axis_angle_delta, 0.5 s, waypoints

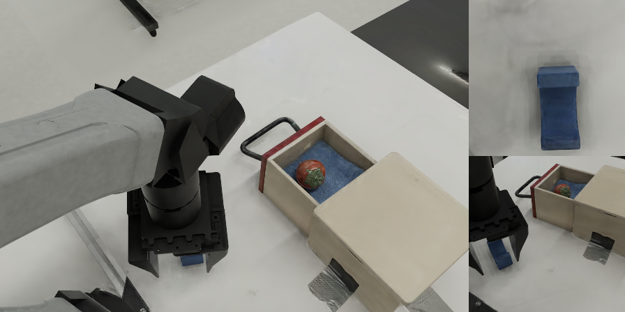R 141 42 61, 4 11 -99, 87 -50 -2, 58. Camera 65 -168 585, 35 47 -81, 81 -59 0

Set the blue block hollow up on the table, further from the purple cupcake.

position: 2.7 2.6 -3.8; rotation: 0.64 -0.54 0.55 5.6; gripper: 6.0
